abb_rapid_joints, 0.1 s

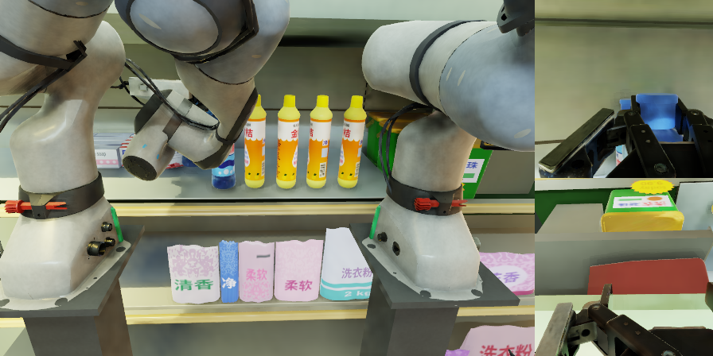R joints -16 -93 -34 -155 -23 95 -27, 141 -517 411, 50 -2 -86, 1 100 -1, 88. L joints 43 -62 -119 -169 111 117 -37, 411 154 231, 94 -16 30, -16 -99 -1, 34. Camera -533 0 369, 92 -6 -38, -5 -100 2
T_ROB_R: MoveAbsJ [-15.5,-92.7,-33.7,-155.3,-23.1,94.8,-27.4], vmax, fine, tool0;
T_ROB_R: g_MoveTo 88.0;
T_ROB_L: MoveAbsJ [43.0,-62.2,-119.2,-169.2,111.2,116.6,-37.3], vmax, fine, tool0;
T_ROB_L: g_MoveTo 34.1;

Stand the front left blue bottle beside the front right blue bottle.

T_ROB_L: MoveAbsJ [36.6,-55.5,-119.8,-171.4,95.6,118.4,-24.1], vmax, fine, tool0;
T_ROB_L: g_MoveTo 0.0;
